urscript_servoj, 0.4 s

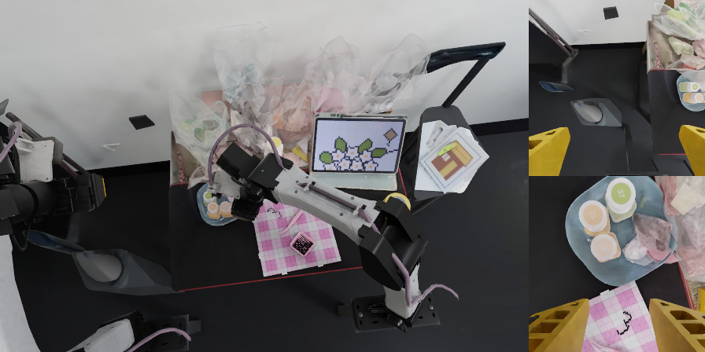R joints 47 116 96 -52 -5 -24, 296 39 100, 12 28 -95, 95 -31 3, 51. L joints 13 77 97 -83 6 11, 276 361 313, 47 2 -88, 2 -100 -1, 94. Camera 29 0 882, 39 -2 -92, -9 -100 -1
servoj([0.8271, 2.0331, 1.6669, -0.9142, -0.0923, -0.4126]) # right
rq_move(116) # right
servoj([0.2348, 1.3420, 1.6997, -1.4454, 0.0972, 0.1980]) # left
rq_move(0) # left

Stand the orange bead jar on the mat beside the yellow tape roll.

servoj([0.8672, 2.1327, 1.8031, -0.9297, -0.1083, -0.4174]) # right
rq_move(119) # right
